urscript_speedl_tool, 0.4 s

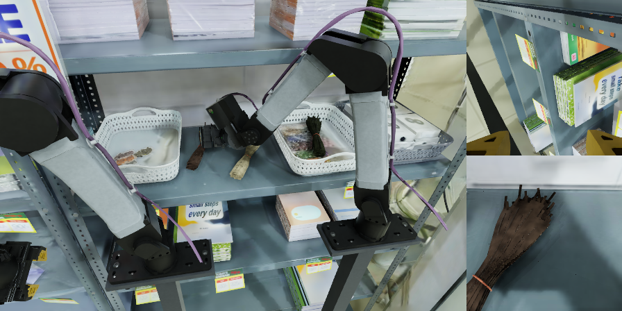R -30 436 712, -23 46 86, 97 4 24, 91. L -399 516 309, 3 86 50, 3 -50 86, 39. Camera 521, 0 59 81, 100 0 0

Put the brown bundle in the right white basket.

speedl(in_tool([-0.017, -0.062, 0.026, 0.12, -0.14, 0.05]), a=5) # right
rq_move(3) # right
speedl(in_tool([0.000, 0.000, 0.000, 0.00, 0.00, 0.00]), a=5) # left
rq_move(145) # left
